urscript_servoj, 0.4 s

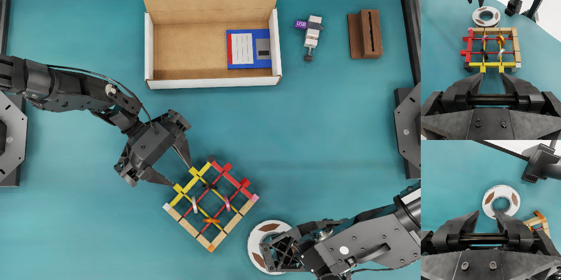R joints 32 14 21 0 56 -72, -205 -150 54, 0 0 -100, -25 97 0, 36. L joints 7 14 44 -97 37 136, -73 65 38, -53 -55 -65, -73 69 0, 41. Camera -166 4 766, 21 0 -98, -2 -100 0
servoj([0.5657, 0.2401, 0.3606, -0.0011, 0.9689, -1.2493]) # right
rq_move(112) # right
servoj([0.1146, 0.2488, 0.7621, -1.6860, 0.6385, 2.3715]) # left
rq_move(92) # left

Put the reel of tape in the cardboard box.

servoj([0.5737, 0.2770, 0.3758, -0.0127, 0.9143, -1.2339]) # right
rq_move(78) # right
rq_move(91) # left
